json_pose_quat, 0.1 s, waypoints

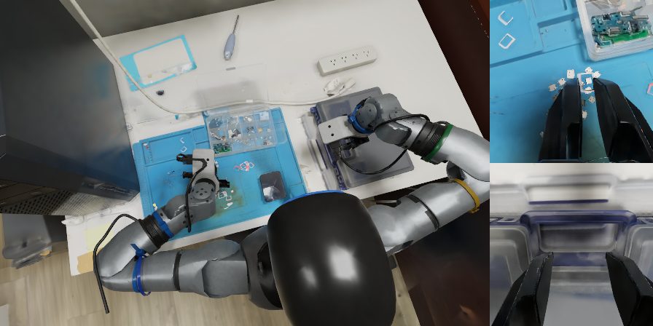R 226 -202 79, -2 9 -100, 100 6 -2, 42. L 230 150 47, 64 -10 -76, -19 -98 -3, 11. Camera 78 84 709, 21 -4 -98, -20 -98 0
{"right": {"position": [0.226, -0.202, 0.079], "rotation": [0.037, -0.685, -0.728, -0.023], "gripper": 0.042}, "left": {"position": [0.230, 0.150, 0.047], "rotation": [0.018, 0.934, -0.096, 0.344], "gripper": 0.011}}

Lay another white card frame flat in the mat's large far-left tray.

{"right": {"position": [0.227, -0.201, 0.079], "rotation": [0.035, -0.685, -0.727, -0.025], "gripper": 0.041}, "left": {"position": [0.248, 0.192, 0.063], "rotation": [0.053, 0.926, -0.139, 0.346], "gripper": 0.000}}
